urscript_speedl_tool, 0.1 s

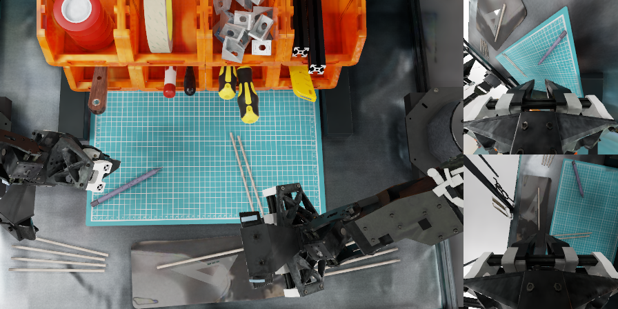R 80 661 -12, -46 88 -10, -20 0 98, 19. L -172 687 117, 56 82 6, -76 49 43, 23. Camera 791, 5 98 19, 100 -5 0

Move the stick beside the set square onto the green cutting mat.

speedl(in_tool([0.000, 0.000, 0.000, 0.00, 0.00, 0.00]), a=5) # right
rq_move(173) # right
speedl(in_tool([0.030, 0.012, 0.051, -0.25, 0.10, 0.69]), a=5) # left
rq_move(154) # left
